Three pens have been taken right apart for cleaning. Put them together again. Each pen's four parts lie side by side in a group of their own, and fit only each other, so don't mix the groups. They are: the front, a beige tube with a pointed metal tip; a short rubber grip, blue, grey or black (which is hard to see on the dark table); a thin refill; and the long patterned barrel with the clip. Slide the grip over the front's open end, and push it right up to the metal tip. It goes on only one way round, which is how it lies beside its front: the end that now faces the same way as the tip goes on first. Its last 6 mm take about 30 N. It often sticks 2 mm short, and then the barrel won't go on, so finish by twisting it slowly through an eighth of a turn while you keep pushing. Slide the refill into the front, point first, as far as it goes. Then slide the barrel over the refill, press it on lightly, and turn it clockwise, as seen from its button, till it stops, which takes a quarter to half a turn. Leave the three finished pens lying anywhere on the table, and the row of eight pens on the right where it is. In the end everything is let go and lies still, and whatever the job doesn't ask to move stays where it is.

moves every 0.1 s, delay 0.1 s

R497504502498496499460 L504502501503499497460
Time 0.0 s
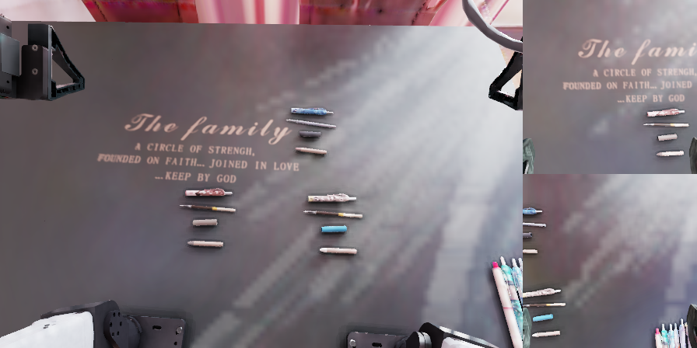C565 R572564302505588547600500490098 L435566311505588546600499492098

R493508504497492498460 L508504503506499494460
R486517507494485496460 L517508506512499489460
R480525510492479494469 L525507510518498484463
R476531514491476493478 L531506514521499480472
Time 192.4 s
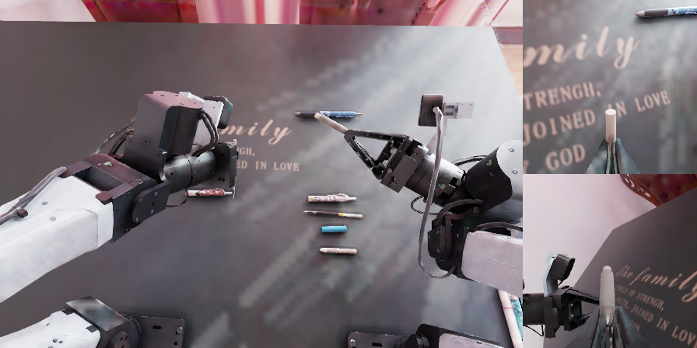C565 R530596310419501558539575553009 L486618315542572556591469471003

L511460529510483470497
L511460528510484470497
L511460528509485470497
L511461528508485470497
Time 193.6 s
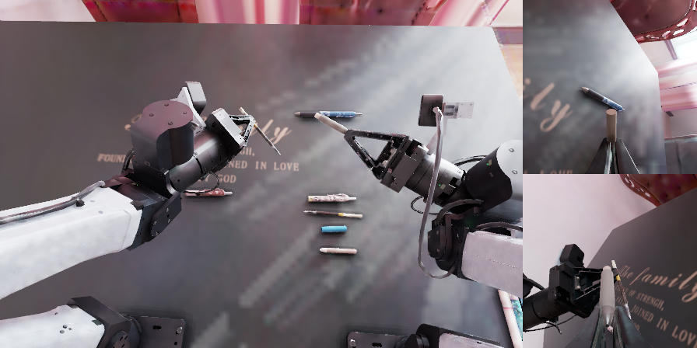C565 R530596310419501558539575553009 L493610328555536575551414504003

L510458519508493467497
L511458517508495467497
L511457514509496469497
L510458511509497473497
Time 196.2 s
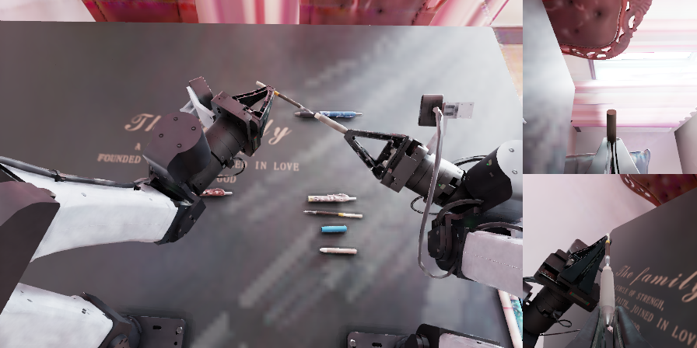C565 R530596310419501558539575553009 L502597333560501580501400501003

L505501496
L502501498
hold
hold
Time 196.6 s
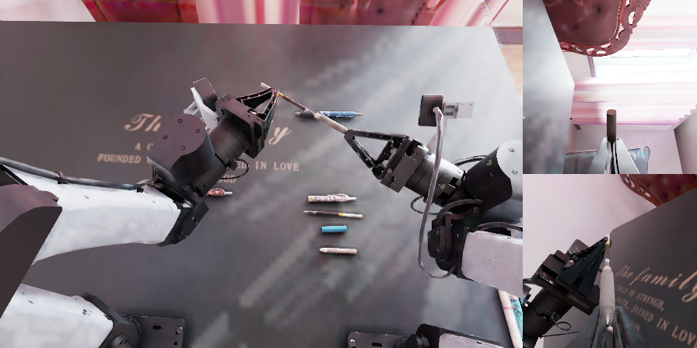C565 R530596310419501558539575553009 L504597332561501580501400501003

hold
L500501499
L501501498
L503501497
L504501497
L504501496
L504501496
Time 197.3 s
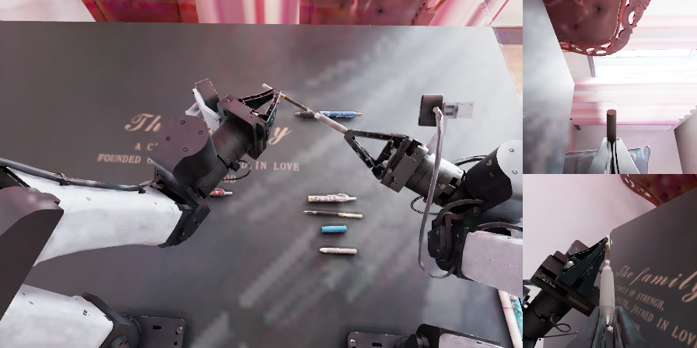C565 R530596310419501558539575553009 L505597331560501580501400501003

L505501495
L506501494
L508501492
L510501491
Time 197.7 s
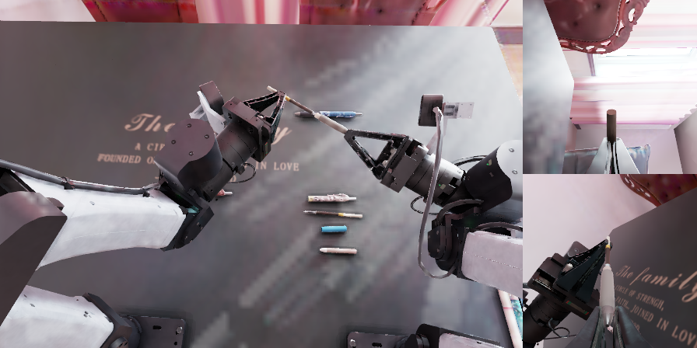C565 R530596310419501558539575553009 L507597330561501579501400501003

L512501489
L512501489
L507501493
L506501494
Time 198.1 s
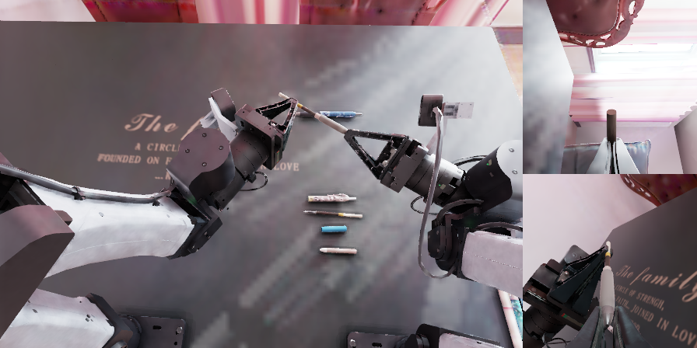C565 R530596310419501558539575553009 L511597326562501579501400501003

L505501495
L507501494
L507501494
L507501494
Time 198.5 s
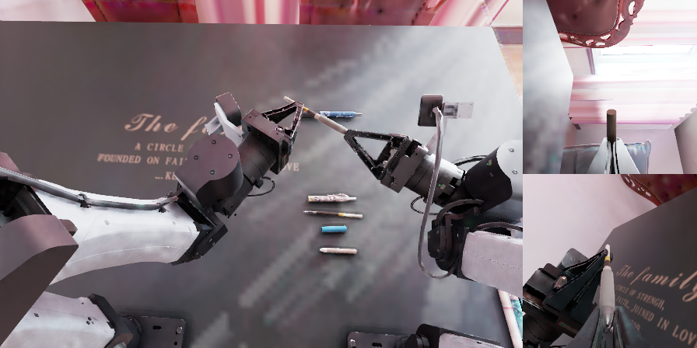C565 R530596310418501558539575554009 L513597324560501580501400501003

L506501495
L506501496
L506501497
L504501498
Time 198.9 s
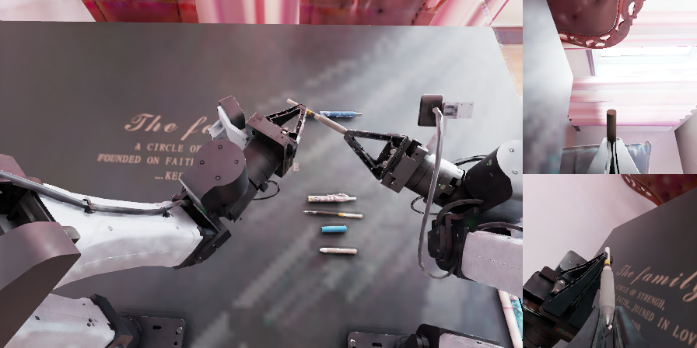C565 R530596310418501558539575554009 L515597323559501581501400501003

L502502500
L501502500
L501502500
L501502500
L501502500
L501502500
L501502500
L501502500
L502502500
L502502500
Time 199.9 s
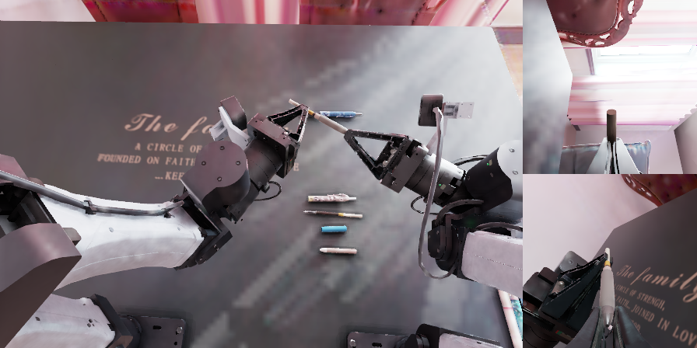C565 R530596310418501558539575554009 L515597323559501580500400501003

L501502499
hold
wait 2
L500501499500500500527
L500501499500500500527
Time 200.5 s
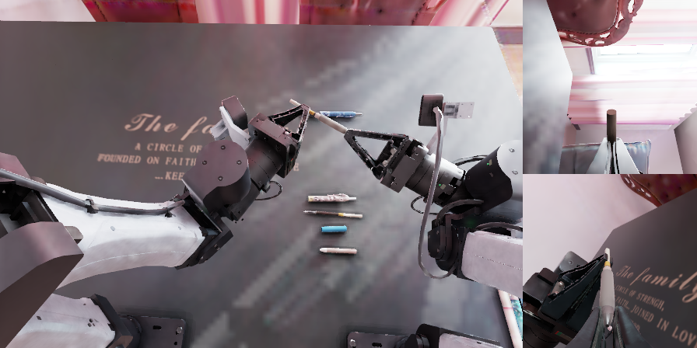C565 R530596310419501558539575554009 L516597323560501580500400501007

L500501500500499500520
L498501501
L498501501
L497501501
L492500494
L487500486
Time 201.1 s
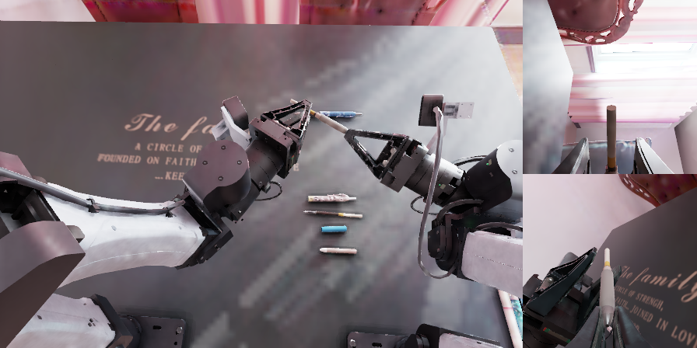C565 R530596311419501558539575553009 L516597322560501580501400501030

R500500500504499498491 L485501484500499504500
R500500500507499495491 L486495485502499506500
R500500500514500490491 L488493489504499513500
R500499500519499487491 L488502490504499521500
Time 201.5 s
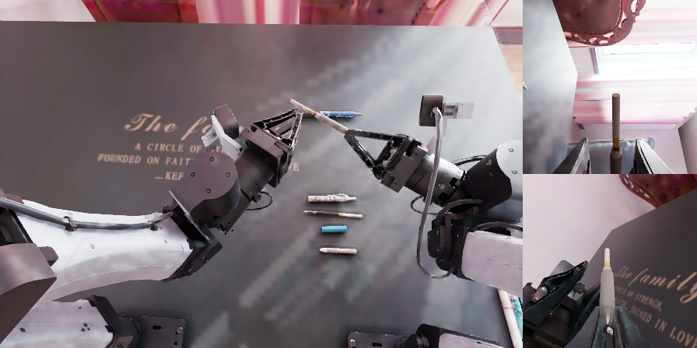C565 R530596311419501558540573555009 L512597319560502580503400500030

R500499500522499484491 L487510491503499527500
R500499500524500483491 L486516491502499531500
R500499500525499482491 L485520491501500533500
R500499500525500482491 L484522491501501534500
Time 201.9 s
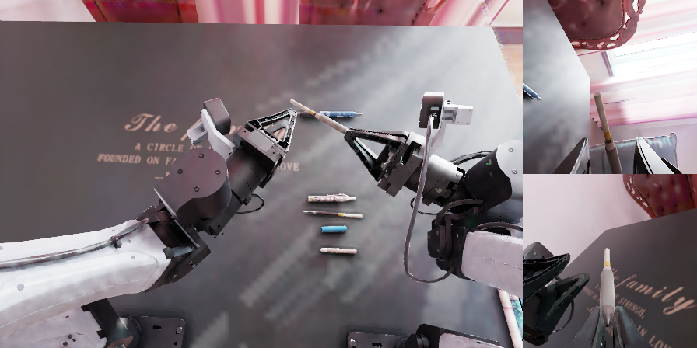C565 R530596311419501558548558565009 L509595317558507581519402495030

R500499500525500482491 L484521492501502534500
R500499500525499482491 L483520494501502534500
R500499500526499482491 L484517495501503533500
R500499501526500482491 L483513496501503532500
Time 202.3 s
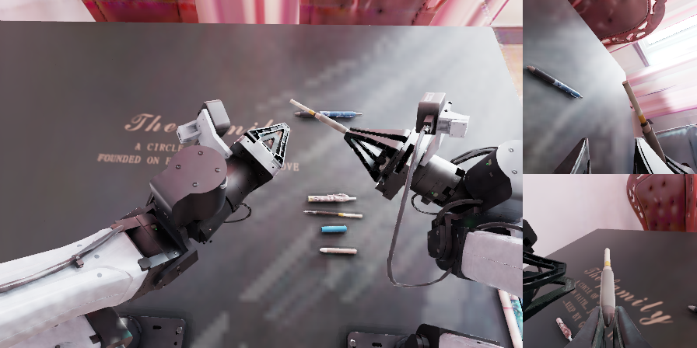C565 R530596311419501558556531577009 L505600314556524579550414491030

R500499501526500482491 L482511496501504531500
R500500501526500482491 L480511496501505531500
R500500501525500482491 L480512496501506531500
R500500501525500482491 L480511495501507531500
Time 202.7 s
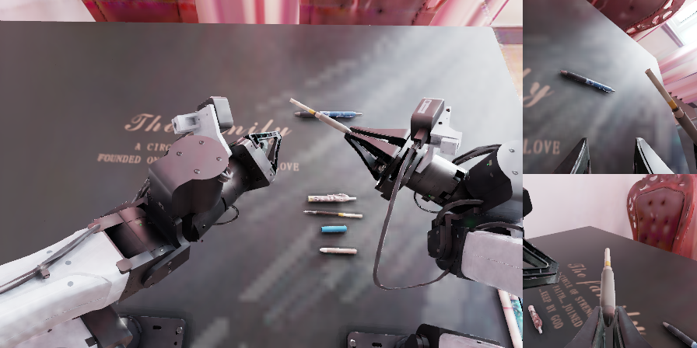C565 R530596311419500558558502581009 L501602313551537578570430487030

R500500501525500481491 L481511494500508531500
R501500501525500482491 L481509494499509530500
R501500501524500482491 L481509494499510530500
R501500501524499482491 L480509493498511529500
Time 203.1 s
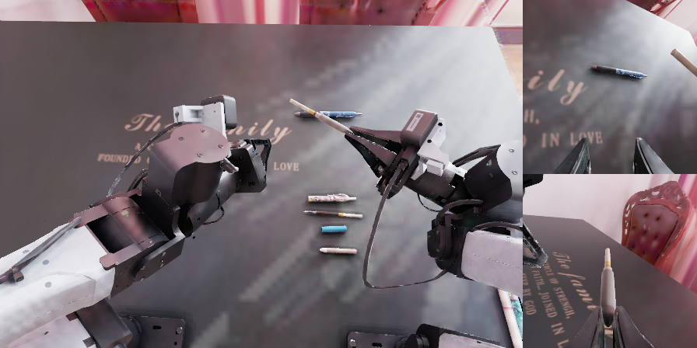C565 R530596311419501558556474578009 L497605312544550574586452481030

R500500501525500482491 L481509492498513529500
R500500501524500482491 L480508492497514528500
R501499501524500482491 L481507492497515527500
R501500501524500482491 L481508491496515526500
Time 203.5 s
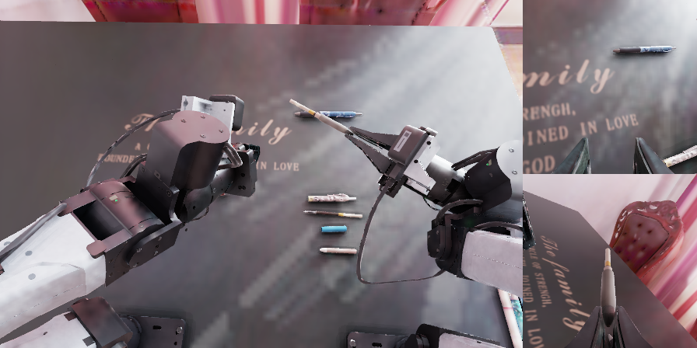C565 R530597311419501558550448569009 L492608311538562569593475472030

R501499501524500482491 L481510490495516526500
R501499501524500483491 L481511490494517526500
R501499501524500483491 L481512491493517526500
R501499501524500483491 L481512490493518525500
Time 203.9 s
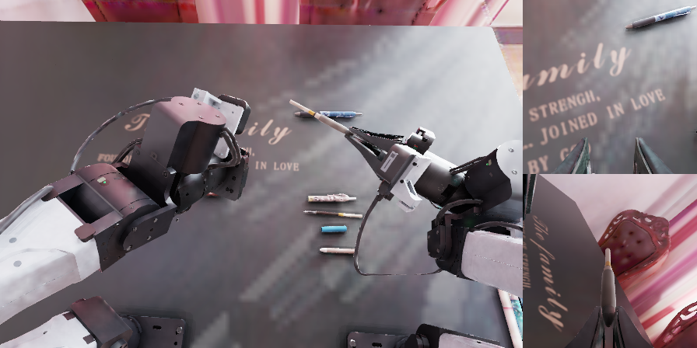C565 R530597311419501558539426555009 L488610310531572562591496459030

R501499501525500482491 L481512490492519524500
R501499502525500482491 L481512489491519523500
R501499502524500482491 L481511489491520522500
R501499502524500482491 L481510488490521521500
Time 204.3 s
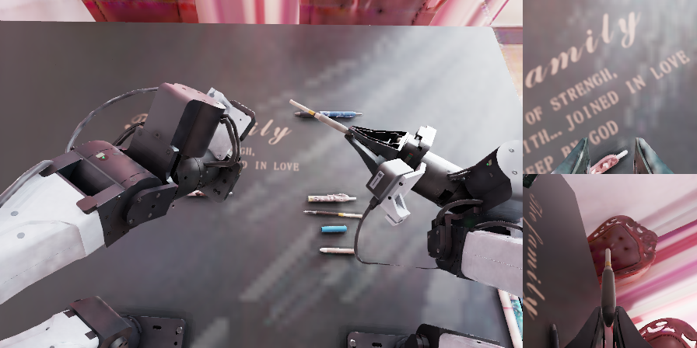C565 R530597311419501558525410536009 L483613309524581554582513444030

R501500502521500485491 L481510488489521520500
R501499502518500487491 L481510488489522520500
R501499502512500491491 L482510487488523519500
R501499502508500494491 L482511487487523518500
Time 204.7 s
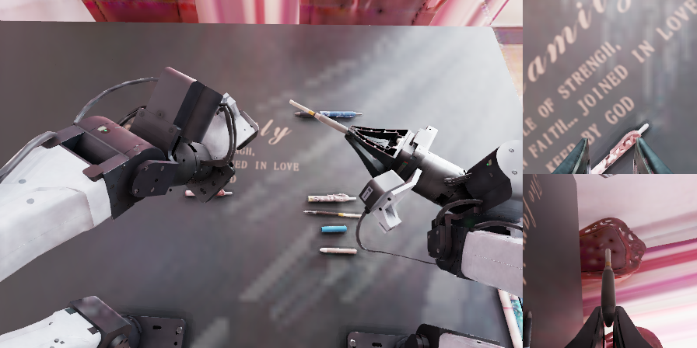C565 R530597311419501558512402518009 L478617309517589543567522429030

R501499502504500497491 L482510487486523516500
R501499502 L482510486486524515500
R501499502 L482510485485524514500
R501499502 L482510485484525513500
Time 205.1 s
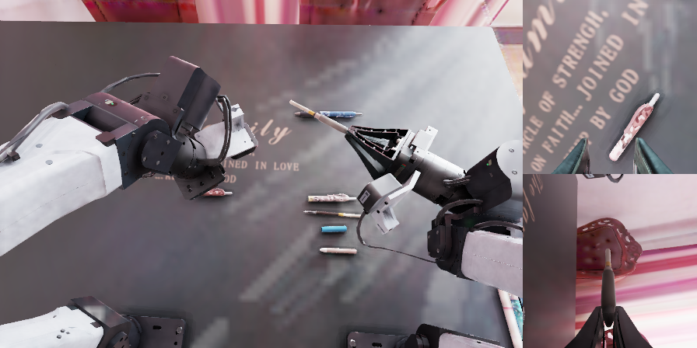C565 R530597311419501558509401513009 L474620308510595531546523414030

R501499502 L483510485484525512500
L483510484483525510500
L485509483483524509500
L487508484484522507500
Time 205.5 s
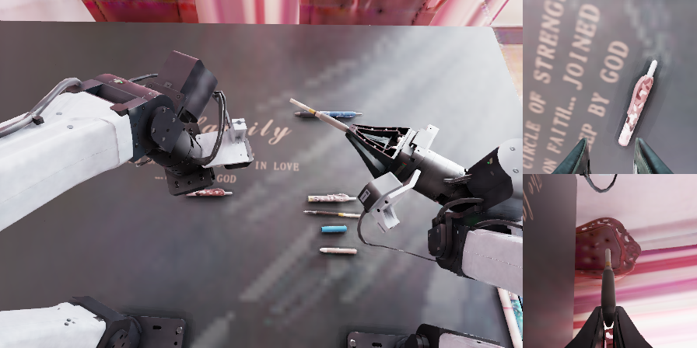C565 R531596311419501559508401512009 L470624307504598518523516404030

L489506484485519505500
L490505485487514504500
L492505485489510502500
L493505485490508502500
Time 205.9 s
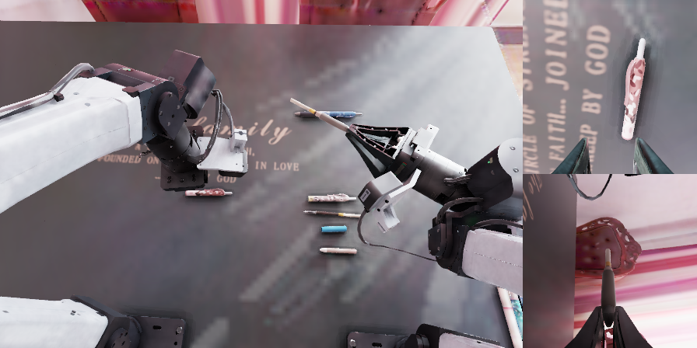C565 R531596311419501559508401512009 L467627307501600509506509401030

L493506486491506501500
L494504486491504501500
L495502486492502501500
L496500486493501501500
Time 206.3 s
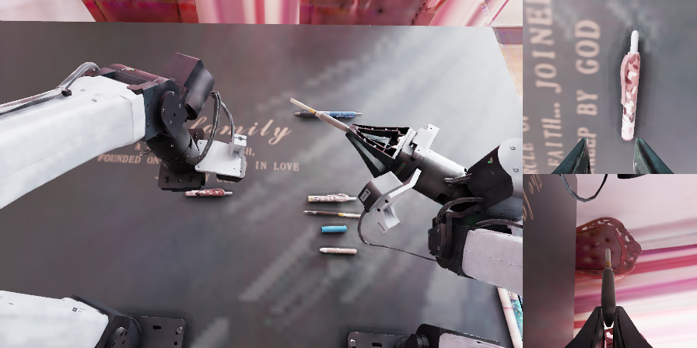C565 R531596311419501559508401512009 L466629307500600506500506400030

L497499486493500500500
L497499486493500500500
L497499486493500500500
L496499488494500501500
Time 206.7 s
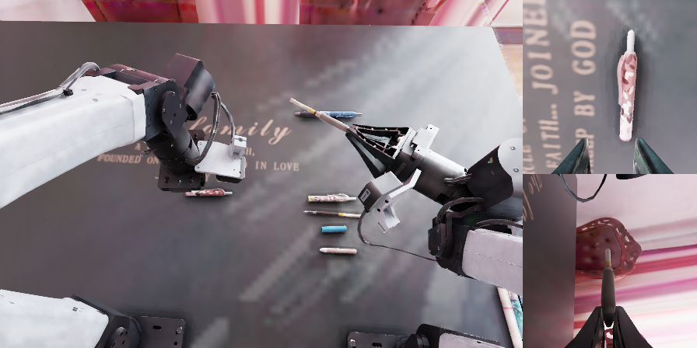C565 R531596311419501559508401512009 L466629306500600505499505400030

L497499491496500501500
L498499495
L499499498
hold
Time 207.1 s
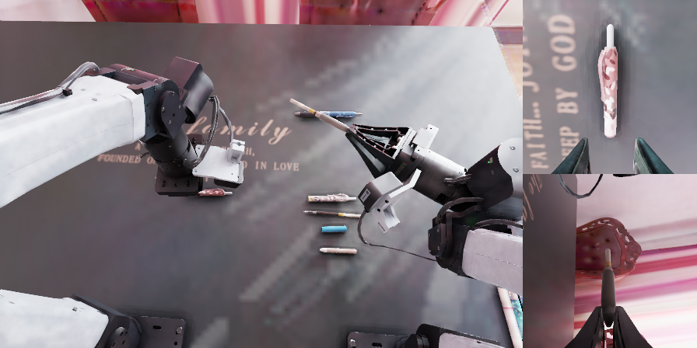C565 R531596311419501558508401513009 L465629303499600500499500400030

hold
L501499502
L501499502
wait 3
L500505501
L500510502
L500518502
L499523500
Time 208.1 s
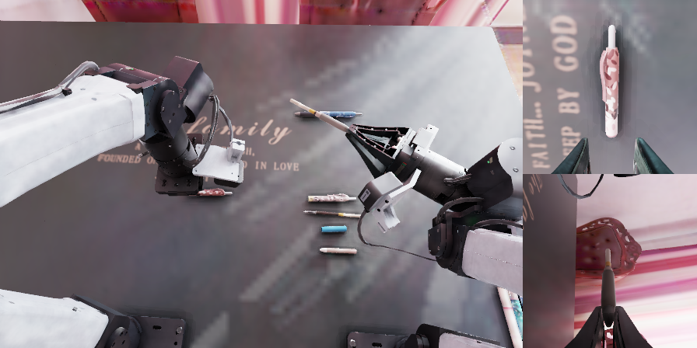C565 R531596311419501558508401513009 L466629304500600501499501400030

L498524498
L498521498
L499518500
L498517499
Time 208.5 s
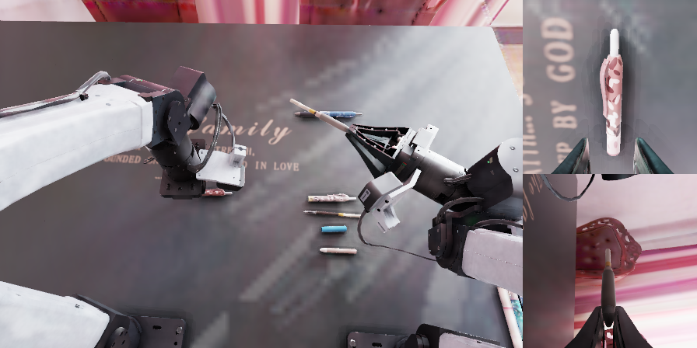C565 R531596311419501558508401513009 L466634304500600501499501400030

L498516498
L498516497
L498516497
L498517497
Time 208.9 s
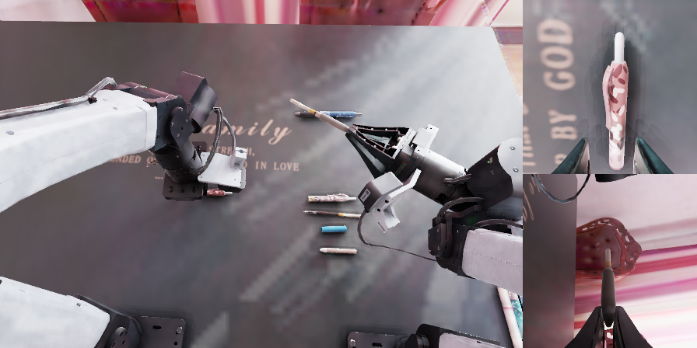C565 R531596311419501558508401513009 L466637304500600501499501400030

L498514497
L498511497
L498508496
L497507495
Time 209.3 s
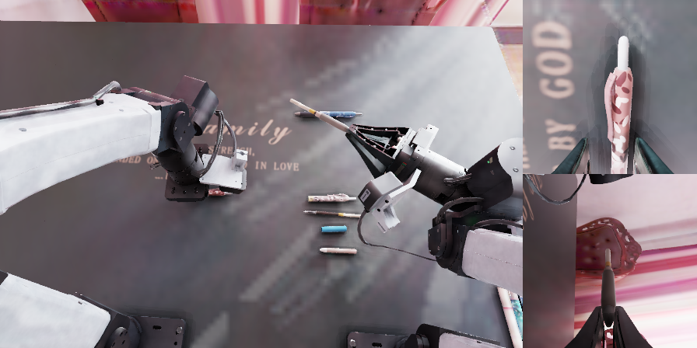C565 R531596311419501558508401513009 L466639305500600502499502400030

L497506495
L498504498
L499502499
L499502498
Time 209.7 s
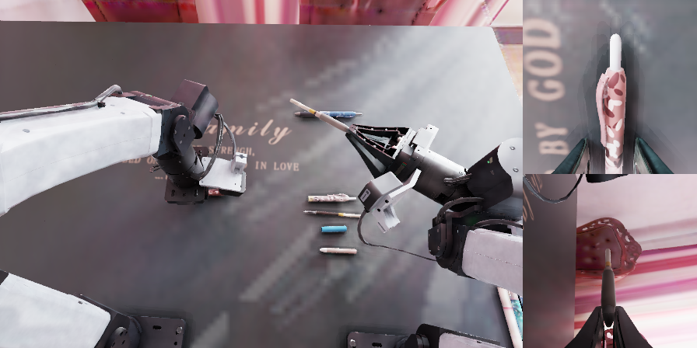C565 R531596311419501558508401513009 L466640304500600501499501400030

L498502498
L499502498
L499502498
L499502498
L499502498
L499502498
L499502498
L499502498
L499502498499501500470
L499502498499501500470
L499502499499500501488
L499499500500500500492
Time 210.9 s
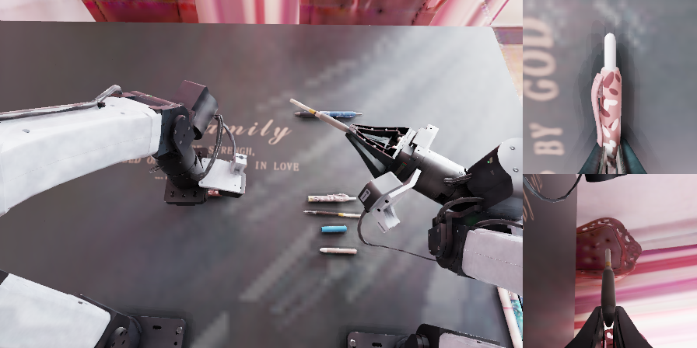C565 R531596311419501558508401513009 L465640303500600500499500400009

L499499500500500500492
L499499500500500500492
L499493500
L499486501
L500479502502497499492
L501473503504494499492
L505468508509487496492
L507465513513481494492
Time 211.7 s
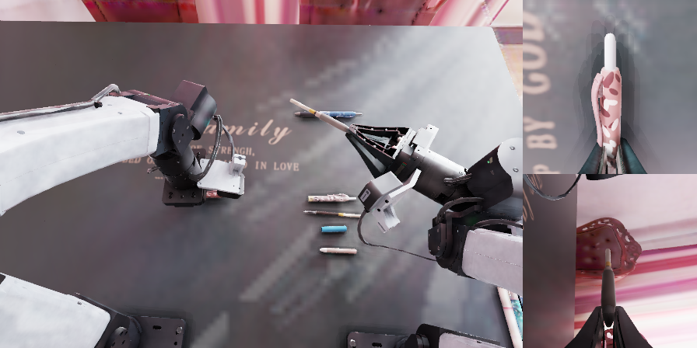C565 R531596311419501558508401513009 L465639302499600499501499400009

L509466515514477492492
L510470514514475490492
L512473514514474489492
L513475514514474487492
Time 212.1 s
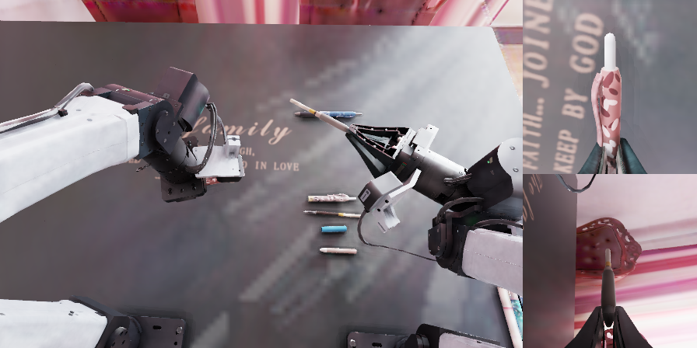C565 R531596311419501558508401513009 L466632305504599510521509403009

L515475516514474486492
L517475517514474484492
L518475518514475483492
L518474518514475482492
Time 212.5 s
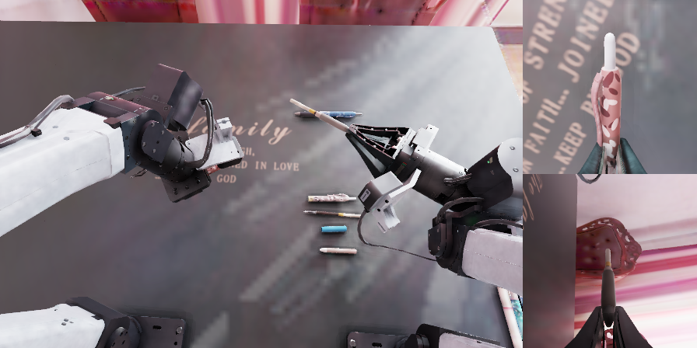C565 R531596311419501558508401513009 L468628307509597521545515412009

L519473519514475481492
L519472520514476480492
L520472520514476478492
L519472521514477477492
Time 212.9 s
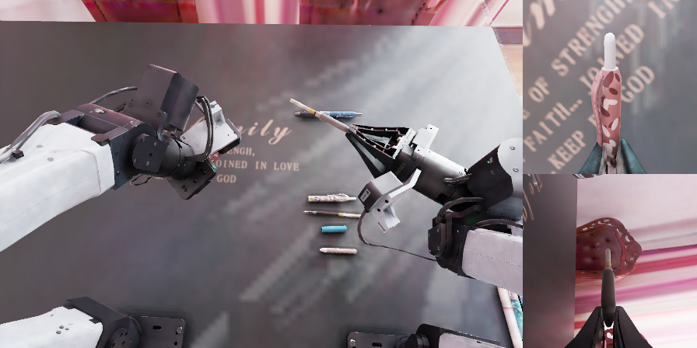C565 R531596311419501558508401513009 L471625310516593533566515427009

L520471521514477476492
L521469522514478476492
L521468523513479475492
L521467523513479474492
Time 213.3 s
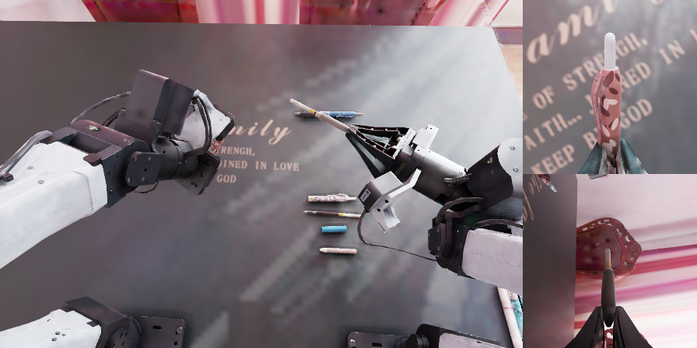C565 R531596311419501558508401513009 L474622313522587543583507444009

L521467523513480473492
L521466522513480472492
L522464522512481471492
L522463522512482471492
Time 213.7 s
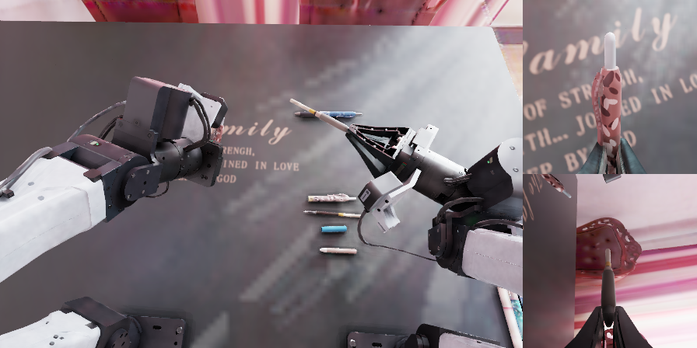C565 R531596311419501558508401513009 L477620316529580553592492462009

L522462523512483470492
L521462522512484469492
L521461521512484468492
L522459521512485468492
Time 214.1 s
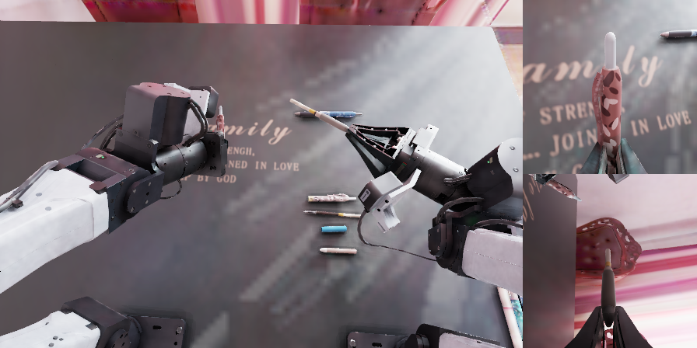C565 R531596311419501558508401513009 L481617320536571561593472478009

L522457521512486467492
L522456522511487467492
L521458521510488466492
L522460519509489466492
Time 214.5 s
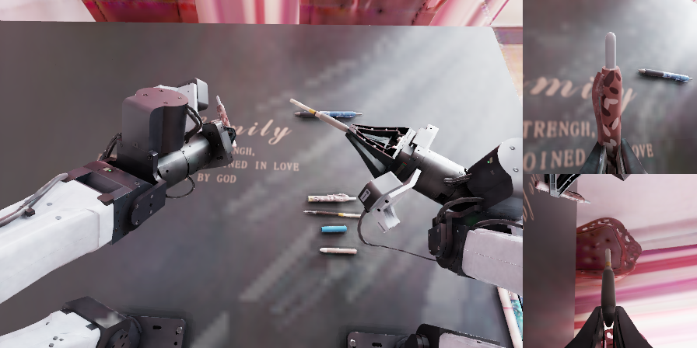C565 R531596311419501558508401513009 L484613324542558570586449490009

L521463517508491466492
L521462517508491466492
L521460517508492465492
L522458516509493465492
